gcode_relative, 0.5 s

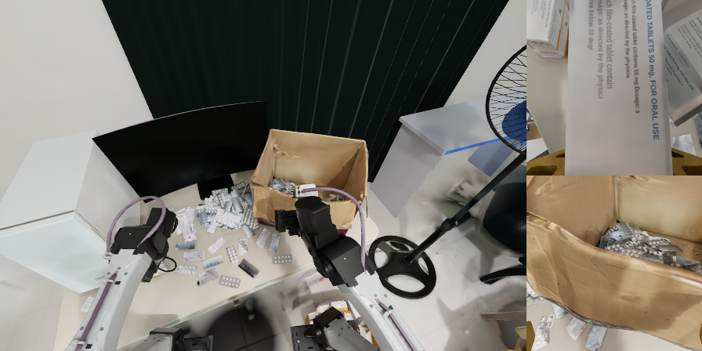R 270 -168 324, 85 4 -52, 3 -100 -3, 94. L 200 298 214, 16 53 -83, 98 -21 5, 38. Camera -94 -46 875, 68 -4 -73, -9 -100 -2

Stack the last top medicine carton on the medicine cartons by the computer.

T2 G91 G1 X-48.9 Y91.1 Z-43.9 A0.0 B-0.2 C-1.3 S37.0
